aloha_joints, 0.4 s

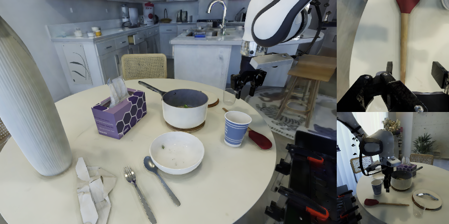R joints -19 0 -7 -146 -6 147 20, 410 -201 138, -1 -5 -100, 65 76 -4, 57. Camera 300 504 435, 50 -71 -50, -82 -57 -2
[-0.327, 0.005, -0.114, -2.546, -0.107, 2.558, 0.349, 0.66]

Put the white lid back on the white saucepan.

[-0.328, 0.166, -0.117, -2.284, -0.041, 2.438, 0.363, 0.76]
